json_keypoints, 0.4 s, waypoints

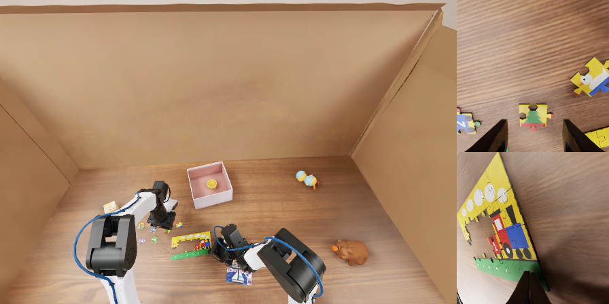R 259 32 14, 27 68 -68, -27 -63 -73, 1. L 369 227 32, 0 0 -100, -26 -97 0, 40. Camera -47 -32 909, 70 -3 -72, -6 -100 -1
{"right": {"points": [226.8, -49.8, 95.6, 261.6, 38.6, 21.6, 255.8, 25.2, 5.9]}, "left": {"points": [368.4, 227.3, 152.0, 360.9, 197.9, 32.0, 376.4, 256.0, 31.9]}}

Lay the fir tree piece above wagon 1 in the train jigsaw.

{"right": {"points": [226.1, -50.2, 93.5, 260.9, 37.4, 18.3, 254.5, 22.8, 1.8]}, "left": {"points": [360.7, 227.2, 136.4, 351.6, 197.8, 16.6, 367.2, 256.4, 16.3]}}
